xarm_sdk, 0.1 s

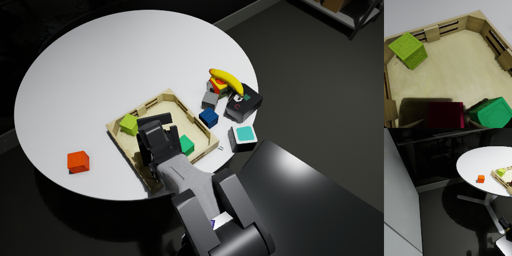R 451 -181 49, 59 -39 -70, -56 -83 0, 67. Camera 160 12 767, 33 -39 -86, -75 -66 1
arm.set_servo_cartesian([450.6, -181.5, 49.4, -179.6, -45.2, -34.0])
arm.set_gripper_position(771)

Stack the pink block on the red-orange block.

arm.set_servo_cartesian([448.5, -180.4, 47.7, -180.2, -44.6, -33.1])
arm.set_gripper_position(789)
